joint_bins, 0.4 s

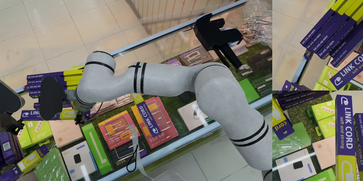R joints -58 -82 9 -49 -45 -63 166, 402 111 60, 20 28 -94, 93 -34 10, 29. L joints -65 -45 106 86 89 95 -155, 437 267 132, 43 -4 -90, -82 -44 -37, 30. Camera 118 43 743, 37 -18 -91, -43 -90 0

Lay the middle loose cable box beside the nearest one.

128 128 128 128 128 127 127 0 128 128 128 128 128 128 128 118
